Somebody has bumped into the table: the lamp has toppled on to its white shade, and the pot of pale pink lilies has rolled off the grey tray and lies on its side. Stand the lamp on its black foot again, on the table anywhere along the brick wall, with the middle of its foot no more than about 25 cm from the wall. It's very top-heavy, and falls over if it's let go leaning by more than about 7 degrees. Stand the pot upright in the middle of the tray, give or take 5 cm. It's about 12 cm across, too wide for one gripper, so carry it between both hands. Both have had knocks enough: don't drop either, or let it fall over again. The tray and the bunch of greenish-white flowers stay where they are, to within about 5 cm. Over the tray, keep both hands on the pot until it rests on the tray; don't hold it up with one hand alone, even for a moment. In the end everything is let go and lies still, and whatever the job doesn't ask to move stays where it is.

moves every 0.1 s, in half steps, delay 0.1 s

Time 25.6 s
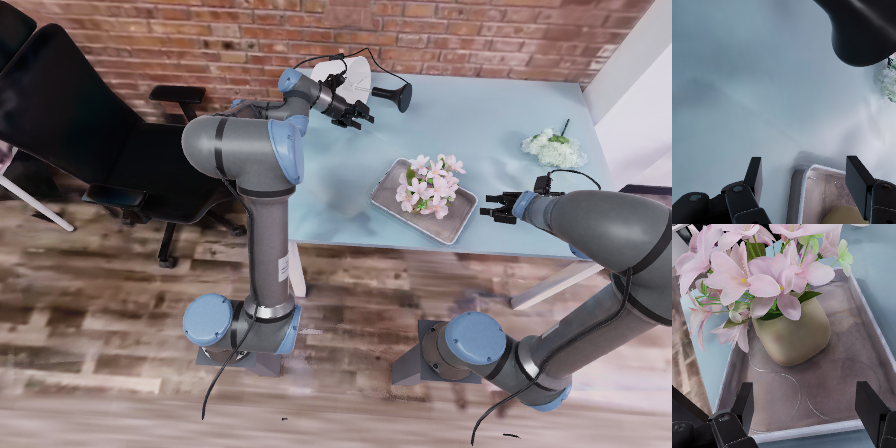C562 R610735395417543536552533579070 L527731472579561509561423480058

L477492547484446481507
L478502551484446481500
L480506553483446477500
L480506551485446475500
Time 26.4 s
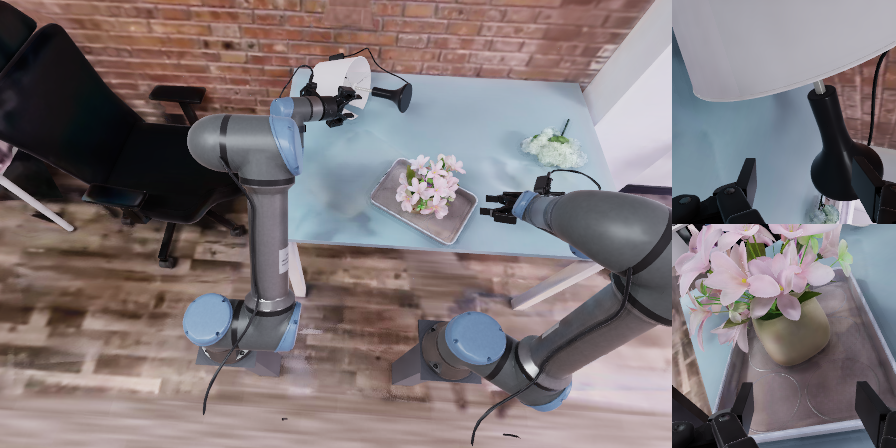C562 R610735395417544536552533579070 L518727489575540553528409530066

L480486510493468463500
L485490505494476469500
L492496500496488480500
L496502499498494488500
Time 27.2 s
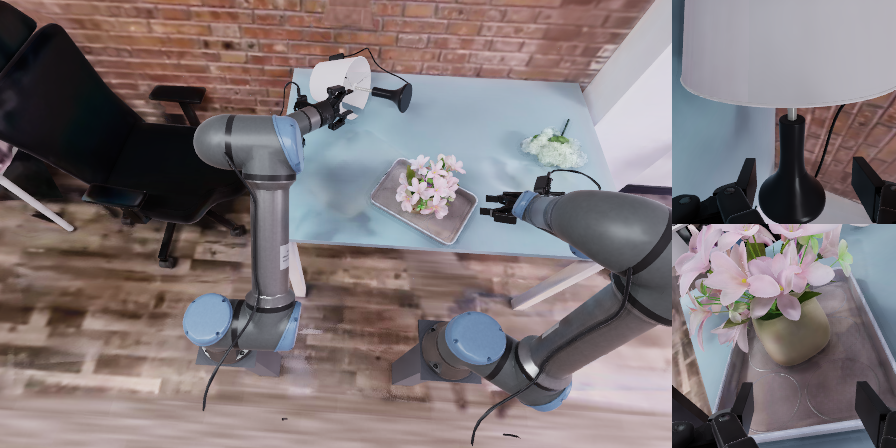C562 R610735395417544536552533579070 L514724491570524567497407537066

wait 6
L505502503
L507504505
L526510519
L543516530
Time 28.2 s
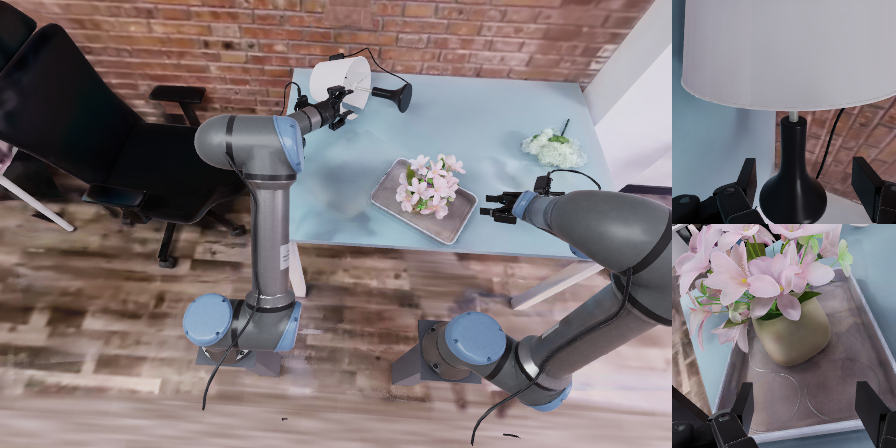C562 R610735395417544536552533579070 L515725492570524567497407537066

L560522547
L566526552
L568526556500498500500
L566526554
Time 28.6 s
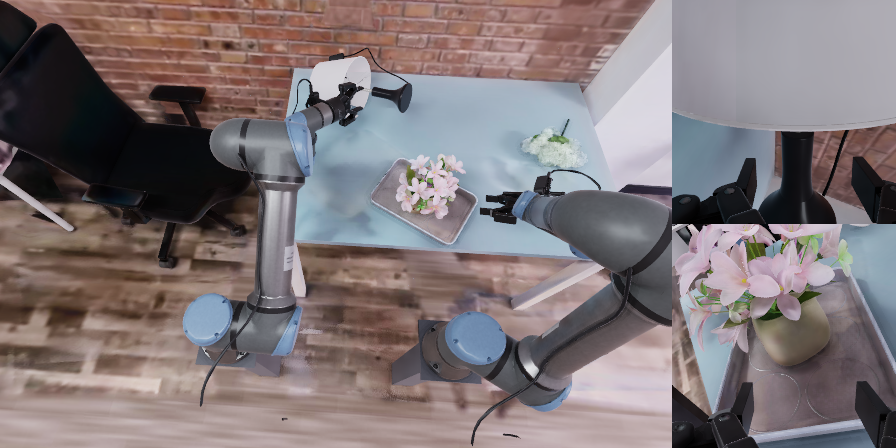C562 R610735395417544536552533579070 L525728501570524567497407537066

L557522550
L550520545
L537514531
L529512523
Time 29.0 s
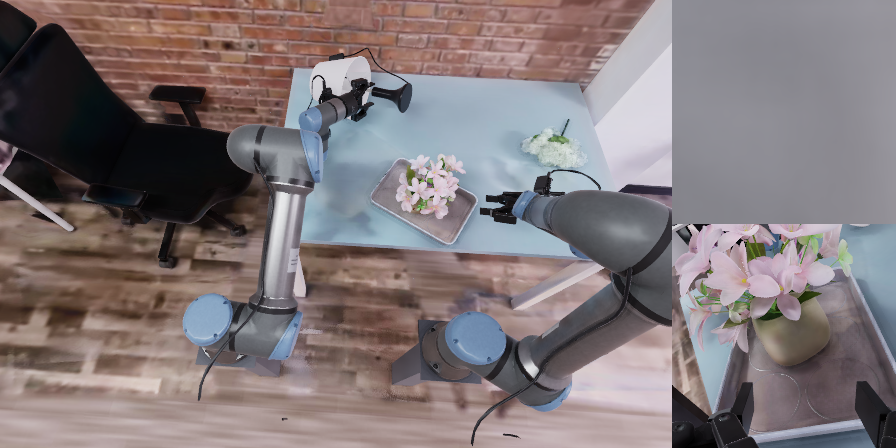C562 R610735395417544536552533579070 L536732511570524568496407537066

L516506511
L509504506
L504502501500500500460
L504502499500500500460
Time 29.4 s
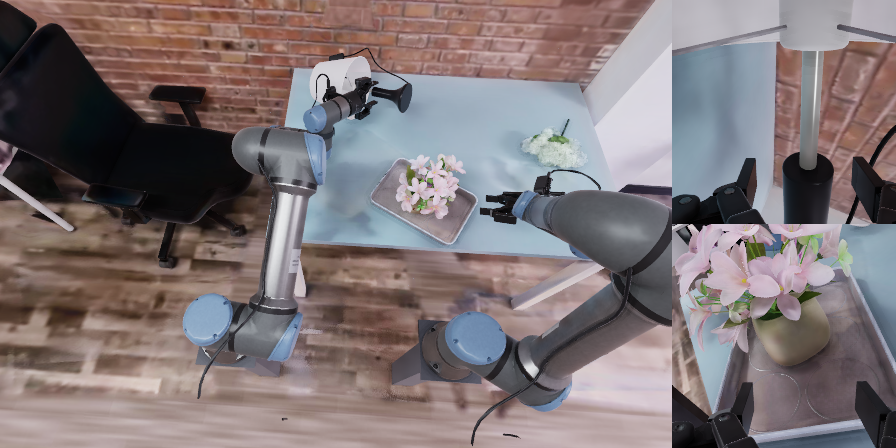C562 R610735395417544536552533579070 L537733512570524568496407537064

L502502500500500500460
L502500500500500500460
L502502500498500500466
L502504500498500500468
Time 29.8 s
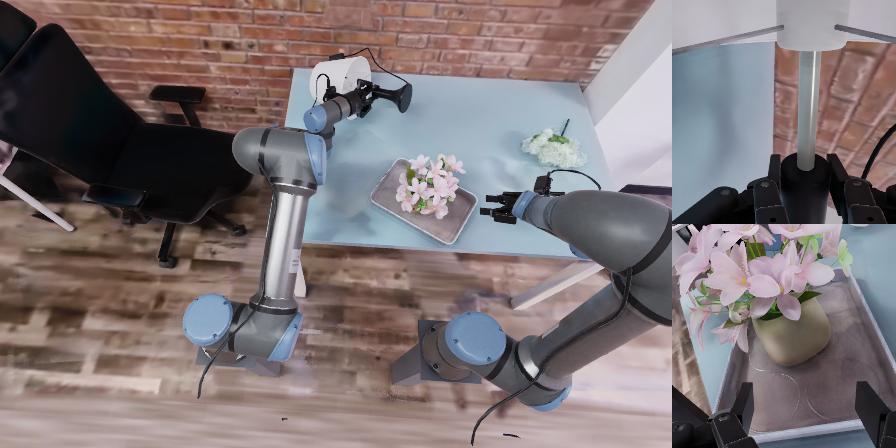C562 R610735395417544536552533579070 L537733512570523568496407536033

L502504498498500500468
L502504498500500500468
L502504498
hold
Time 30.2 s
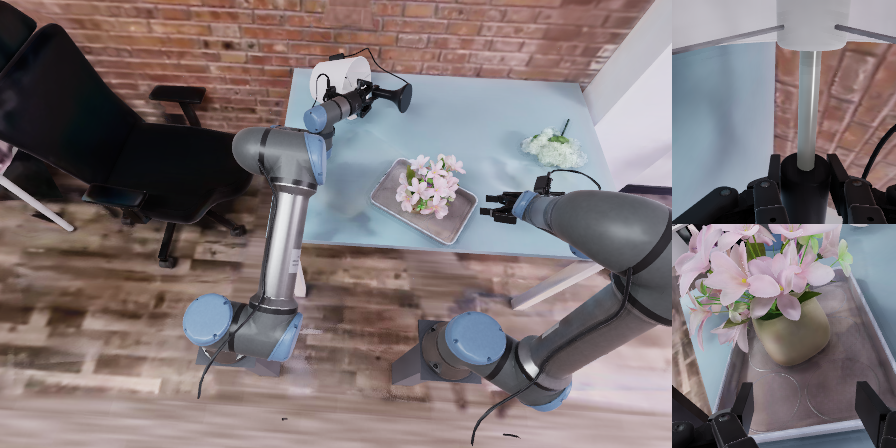C562 R610735395417544536552533579070 L537733512570524568496407536033

L502504500
L502504500
L502504500
L502504498
L502504498
L502504498
L502504500
L502504500
L502504500
L502504498
L502504498
L502502498
hold
L502494500502500498490
L502486500501500496490
L502474500504498491490
L502464500506498489490
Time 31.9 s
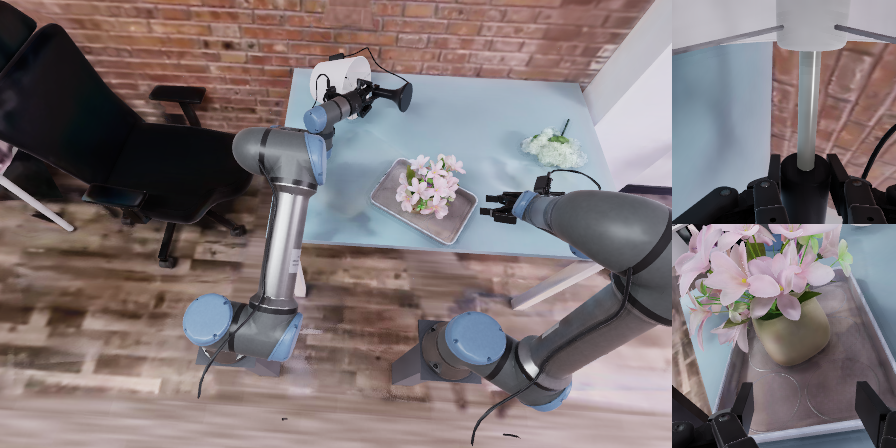C562 R610735395417544536552533579070 L538731512570522568494407536033

L500452500512496487490
L502452500512496489490
L502444502518496490490
L502438502521496492490
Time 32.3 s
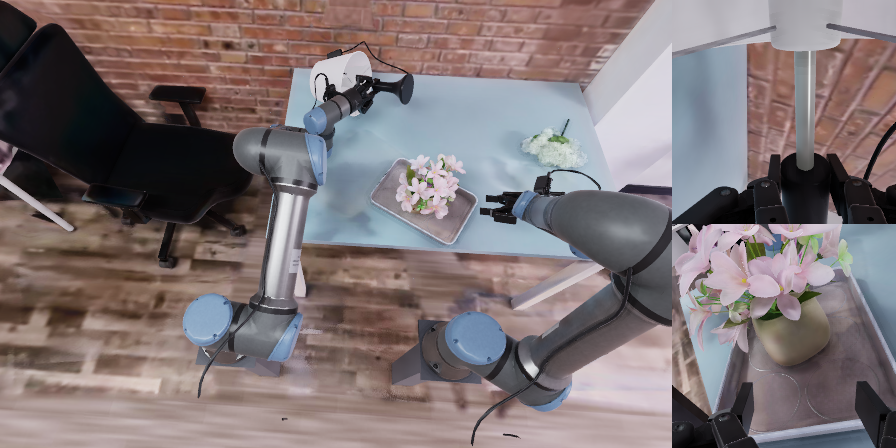C562 R610735395417544536552533579070 L537724512569513571487406530033

L500432502526496497490
L502434502527494501490
L503438505528496509490
L503446505527496515490
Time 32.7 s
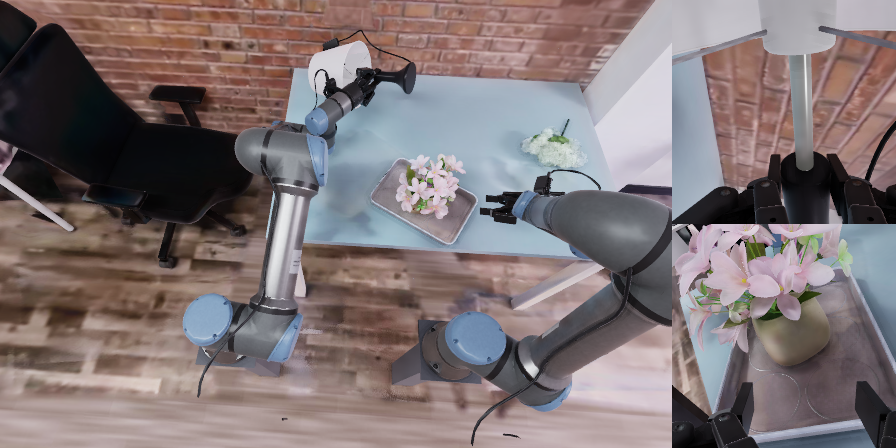C562 R610735395417544536552533579070 L538714513568501574485402515033

L502458508525498524490
L502460510526500527490
L502462510524500530490
L502464510525500532490
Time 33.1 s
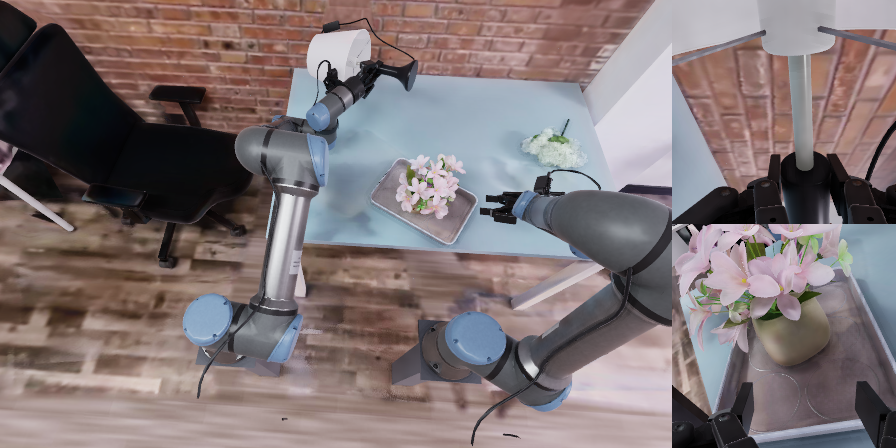C562 R610735395417544536552533579070 L538708515567499574499400500033

L498470513525498534490
L500476512525500534490
L500486512524500536490
L501492514524498536490
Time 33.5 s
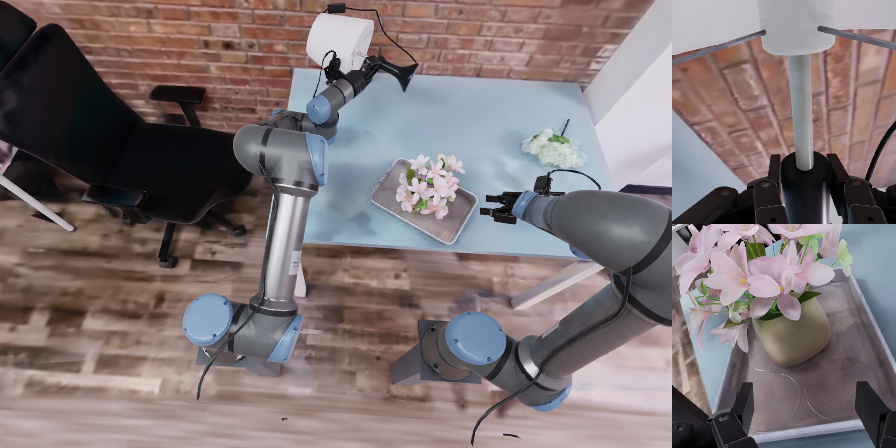C562 R610735395417544536552533579070 L538705517567503574520403485033

L499500516522498540490
L501506516522498540490
L503510514520500541490
L503508516522498540490
